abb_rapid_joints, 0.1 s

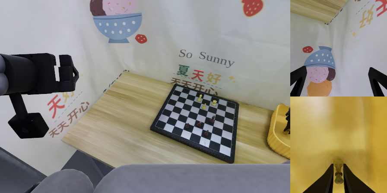R joints 41 112 33 -84 -15 -56 -46, 375 -530 28, 0 1 -100, 76 65 0, 14. L joints 52 70 126 -141 6 -67 -68, 322 263 343, 78 0 -62, -4 100 -4, 89. Torso joints 560. Base. Camera 61 60 542, 70 0 -71, 0 -100 0
T_ROB_R: MoveAbsJ [41.0,112.1,32.8,-83.7,-15.5,-55.7,-45.5], vmax, fine, tool0;
T_ROB_R: g_MoveTo 14.0;
T_ROB_L: MoveAbsJ [52.4,70.2,126.4,-141.1,5.7,-66.6,-68.2], vmax, fine, tool0;
T_ROB_L: g_MoveTo 88.9;
Set_torso [560.0];
Set_base [0.0,0.0,0.0];

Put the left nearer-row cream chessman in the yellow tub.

T_ROB_R: MoveAbsJ [41.0,112.1,32.8,-83.7,-15.5,-55.6,-45.5], vmax, fine, tool0;
T_ROB_R: g_MoveTo 32.1;
